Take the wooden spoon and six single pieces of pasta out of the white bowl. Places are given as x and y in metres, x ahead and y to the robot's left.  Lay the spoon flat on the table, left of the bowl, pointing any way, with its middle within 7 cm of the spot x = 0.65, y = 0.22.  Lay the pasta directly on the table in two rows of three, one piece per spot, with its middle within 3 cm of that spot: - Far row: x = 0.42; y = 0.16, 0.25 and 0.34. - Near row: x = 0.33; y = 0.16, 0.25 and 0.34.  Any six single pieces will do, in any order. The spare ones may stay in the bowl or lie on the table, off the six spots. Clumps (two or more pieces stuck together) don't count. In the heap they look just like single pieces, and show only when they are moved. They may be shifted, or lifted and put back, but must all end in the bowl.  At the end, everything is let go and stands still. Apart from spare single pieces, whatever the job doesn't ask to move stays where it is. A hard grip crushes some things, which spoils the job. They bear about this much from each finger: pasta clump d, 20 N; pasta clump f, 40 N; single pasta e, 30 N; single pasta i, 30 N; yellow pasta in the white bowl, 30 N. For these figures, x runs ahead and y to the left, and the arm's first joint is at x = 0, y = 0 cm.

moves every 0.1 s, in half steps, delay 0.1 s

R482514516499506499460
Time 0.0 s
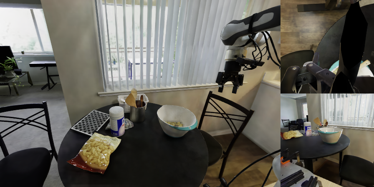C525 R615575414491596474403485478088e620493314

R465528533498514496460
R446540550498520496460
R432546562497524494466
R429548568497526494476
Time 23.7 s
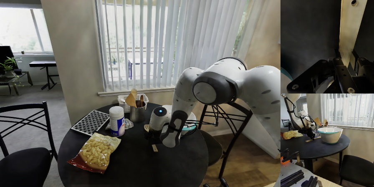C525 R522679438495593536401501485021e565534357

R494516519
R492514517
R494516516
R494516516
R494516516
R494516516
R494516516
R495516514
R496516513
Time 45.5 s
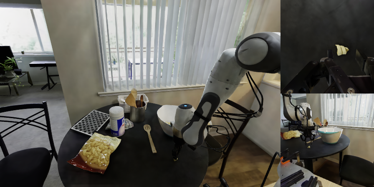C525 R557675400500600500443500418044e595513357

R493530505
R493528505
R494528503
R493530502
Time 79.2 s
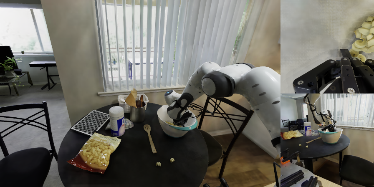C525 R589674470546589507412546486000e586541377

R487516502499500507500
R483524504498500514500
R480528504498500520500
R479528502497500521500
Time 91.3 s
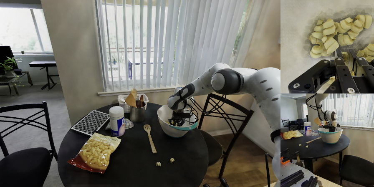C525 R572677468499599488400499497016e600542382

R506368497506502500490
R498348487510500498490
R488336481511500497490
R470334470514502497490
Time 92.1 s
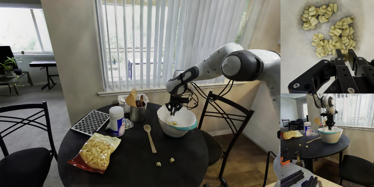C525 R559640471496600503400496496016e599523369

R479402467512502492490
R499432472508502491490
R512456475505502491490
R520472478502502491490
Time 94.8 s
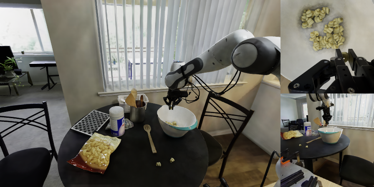C525 R558630465500600507400500497016e599514360

R510504403500500500490
R513502395
R512498422
R514498423
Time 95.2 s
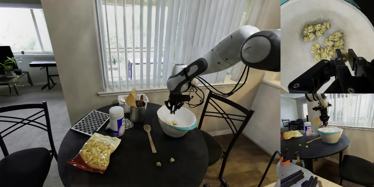C525 R559632451500600506400501497016e600508353

R514498420501500501490
R513502409
R510500425
R507500422500500503490
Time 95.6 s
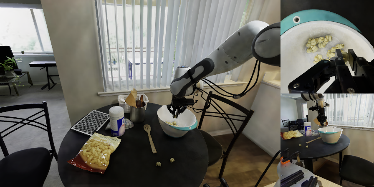C525 R561633439501600505400501497016e602504346

R506502416
R506506408
R503502426
R498512425500500503490
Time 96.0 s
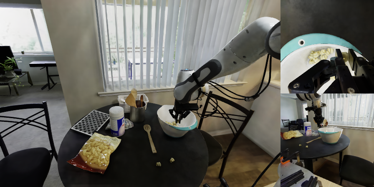C525 R562635428501600504400501497016e603500340

R495520425
R492532420
R492524438
R490532440
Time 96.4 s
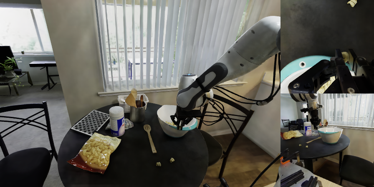C525 R562639418501600503400501497016e604499336

R489538441500500503490
R486548435
R487538450
R485542451
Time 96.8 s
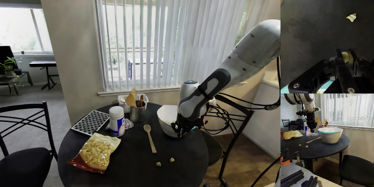C525 R561646407501600503400501497016e603499335

R484548450
R483558441
R484548455
R484550453499500501490
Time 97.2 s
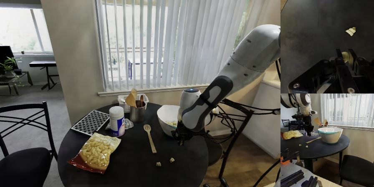C525 R561653398501600503400501497016e601500336

R482554451
R479560443
R481550456
R482554454499500501490
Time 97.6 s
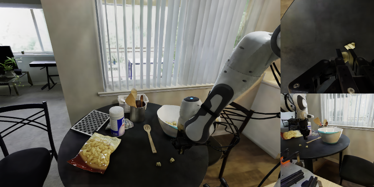C525 R559661388501600502400501496016e598501339

R485556454
R485562448
R487550461
R487552464499502501490
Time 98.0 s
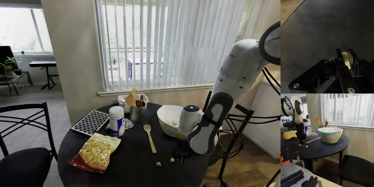C525 R558668380501600501400501496016e593504342

R487548472
R488548475
R489538485
R490536491
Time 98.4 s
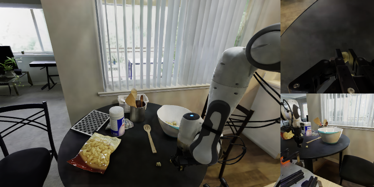C525 R557673375501600501400501497016e588507344

R491534498
R492532500
R492528503
R490526507
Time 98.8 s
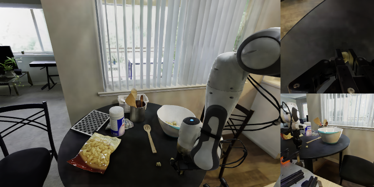C525 R557677373501600500400501497016e584510346

R491526510
R491526513
R488530513
R488528513
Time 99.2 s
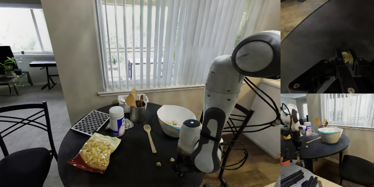C525 R557679372501600500400501497016e582511347

R486524515
R486518515
R488514516
R488510516
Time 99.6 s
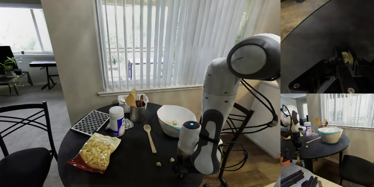C525 R557680372501600500400501497016e581513348

R488510516
R488510516
R488510516
R488510516
R488510516
R491510513
R493508507
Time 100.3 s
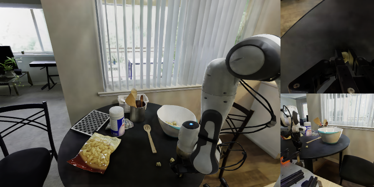C525 R556681374501600501400501497016e580514348

R497506503
hold
hold
R500500500499500501514
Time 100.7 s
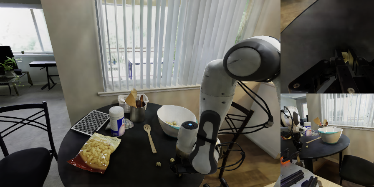C525 R556682374500600501400501497016e580514349

R501500501499500501509
R502474504499500501509
R502448510
R506416532499500504500
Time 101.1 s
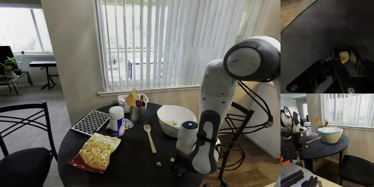C525 R555680375499600501400499498025e584512349

R512392552497498506500
R523376581497496506500
R536372603496496507500
R539374614496496507500
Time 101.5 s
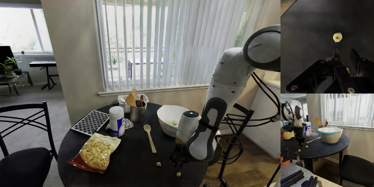C525 R556665388494600500400494500025e596505345

R535380613496494507500
R527386609495492509500
R522388607495492509500
R519390607493492510500
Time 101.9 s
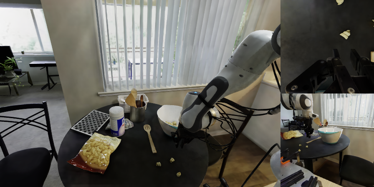C525 R560651405490600500400490500025e605500341

R517392608493494510500
R514414600493494510500
R514436591493494510500
R512454584492494512500
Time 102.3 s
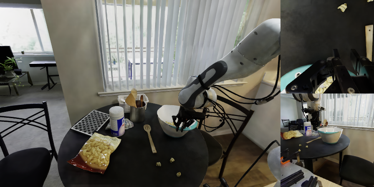C525 R563636424486599499401486500025e608500340

R507474561492494509500
R506488565492494509475
R504498572492494509475
R506500585492494512478
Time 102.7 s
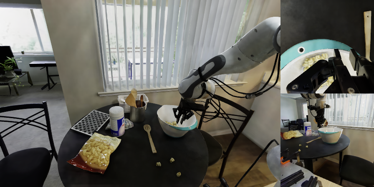C525 R564634433483599498401483500011e610502344

R506500571493494510489
R507502575493492510500
R506500579493492510500
R507498587493492510500
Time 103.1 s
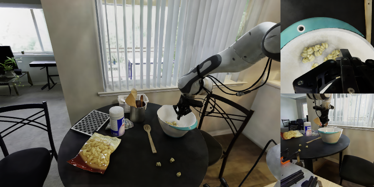C525 R566634446479598497402479500000e611507353

R506498573492494509500
R506502576492494509500
R506504582493492510500
R505506592493492510500
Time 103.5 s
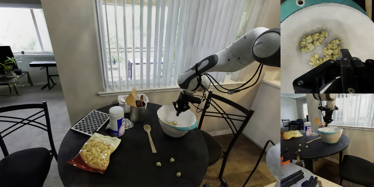C525 R567635456476597496403476501000e612512360

R505506575495492509500
R497530562496492507500
R489554550496492507500
R483572545496492504500
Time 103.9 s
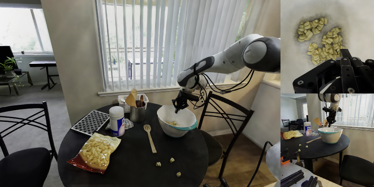C525 R567640466473596494404473501000e613520369

R486556533496492504500
R481558523499492501500
R481554515501494501500
R481552509501494501500
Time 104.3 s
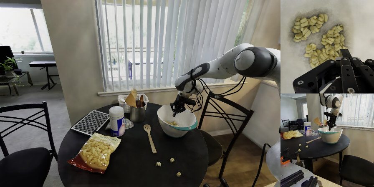C525 R564649469472596492404472501000e612526374

R483548506501494501500
R488538508503494500500
R492530509503494500500
R495522509503494500500
